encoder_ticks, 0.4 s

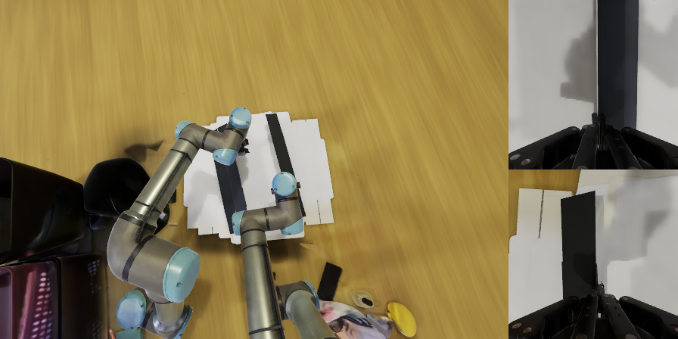R joints -80 -91 -124 -54 79 -3, 460 -349 124, 5 -17 -98, -22 96 -18, 2. L joints -110 -132 -65 -80 98 -33, 653 -99 115, -5 18 -98, -23 96 19, 3. Camera 366 -198 1035, 20 0 -98, 1 -100 1
1135,1009,641,1430,2949,2015,2,795,551,1310,1140,3166,1671,3

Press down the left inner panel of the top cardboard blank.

978,915,808,1395,3025,1593,0,834,768,1027,1226,3102,1445,0
